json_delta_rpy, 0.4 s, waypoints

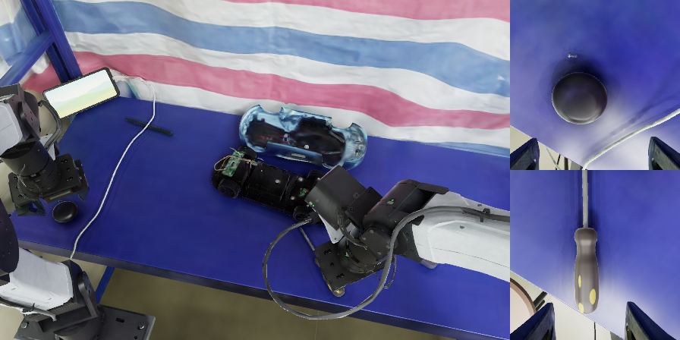R 166 -83 68, 15 10 -98, 59 -80 1, 47. L 190 429 62, 8 6 -99, 62 -78 0, 71. Camera -121 9 698, 58 11 -81, 20 -98 1

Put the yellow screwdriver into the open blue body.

{"right": {"grip": 0.48}, "left": {"position": {"x": -6.4, "y": 13.1, "z": 5.1}, "rotation": {"roll": 1.6, "pitch": -2.0, "yaw": -2.0}}}
